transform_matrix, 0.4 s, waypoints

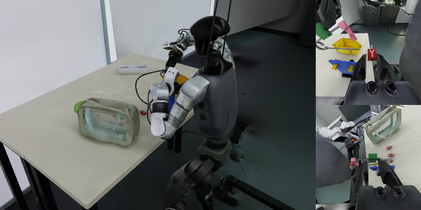R 256 -68 226, -14 88 -45, 91 -7 -42, 20. L 157 -20 182, -5 -96 -27, -100 6 -1, 19. Camera -434 949 760, 51 -69 -52, -80 -60 0
right matrix: 0.397 0.907 -0.143 0.256 0.471 -0.068 0.879 -0.068 0.787 -0.416 -0.454 0.226; gripper: 0.020
left matrix: -0.026 -0.998 -0.051 0.157 -0.271 0.057 -0.961 -0.020 0.962 -0.011 -0.272 0.182; gripper: 0.019

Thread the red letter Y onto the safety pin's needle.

right matrix: 0.398 0.906 -0.143 0.256 0.472 -0.069 0.879 -0.068 0.787 -0.417 -0.455 0.227; gripper: 0.008
left matrix: -0.040 -0.998 -0.050 0.158 -0.259 0.059 -0.964 -0.021 0.965 -0.025 -0.261 0.187; gripper: 0.008
